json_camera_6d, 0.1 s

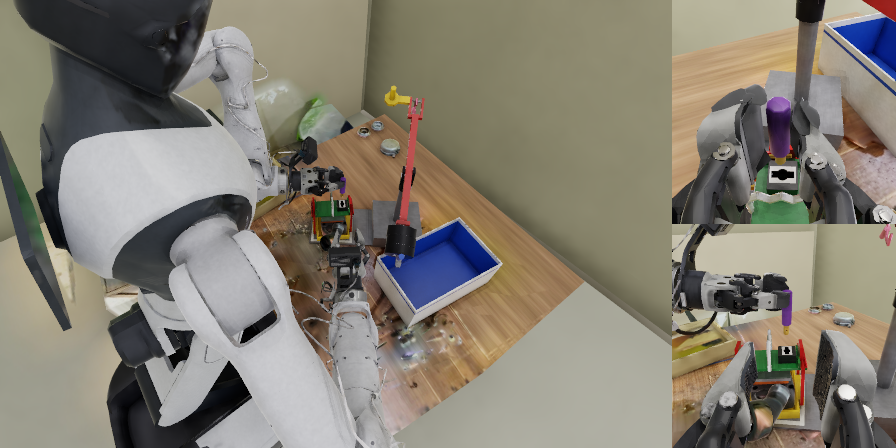R 27 21 835, -4 -93 37, 100 -3 2, 40. L 12 -121 960, 99 -2 15, 11 80 -59, 15. Camera 919, 0 -58 -81
{"right": {"position": [0.027, 0.021, 0.835], "rotation": [0.010, -0.369, -0.929, 0.999, -0.033, 0.024], "gripper": 0.040}, "left": {"position": [0.012, -0.121, 0.960], "rotation": [0.108, -0.596, -0.796, 0.107, 0.803, -0.587], "gripper": 0.015}}

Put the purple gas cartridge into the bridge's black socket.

{"right": {"position": [0.027, 0.021, 0.835], "rotation": [0.009, -0.370, -0.929, 0.999, -0.033, 0.023], "gripper": 0.042}, "left": {"position": [0.013, -0.115, 0.966], "rotation": [0.100, -0.594, -0.798, 0.098, 0.804, -0.586], "gripper": 0.000}}
